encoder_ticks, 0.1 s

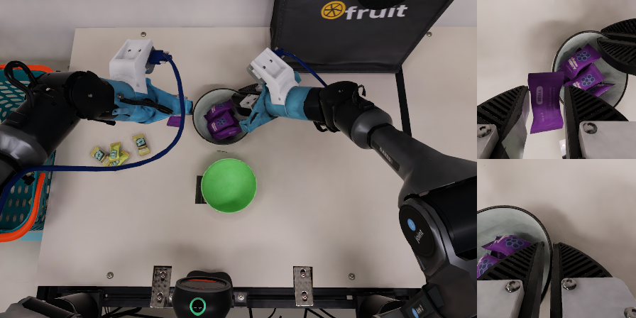R joints 16 114 -66 80 31 -95, 429 -23 202, 39 65 -65, 76 -63 -18, 7. L joints -20 97 -70 -20 44 3, 376 100 261, 33 -36 -87, -20 -93 31, 31. Camera 109 -25 847, 27 1 -96, 0 -100 -1
2225,3346,1294,2959,2401,968,7,1822,3151,1250,1817,2545,2077,31

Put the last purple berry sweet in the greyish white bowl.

2225,3346,1294,2959,2401,968,0,1732,3214,1217,1788,2456,2106,0
